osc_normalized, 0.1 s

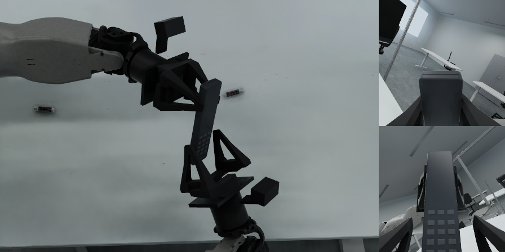R 559 -23 181, 16 84 52, 87 13 -48, 67. L 585 17 245, 28 -93 25, -88 -14 45, 38. Camera 404 -213 805, 22 34 -91, 83 -55 0

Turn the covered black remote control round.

[0.016, -0.086, 0.005, 0.000, 0.000, 0.000, -0.51, -0.022, 0.061, -0.007, 0.052, -0.065, 0.026, 1.00]
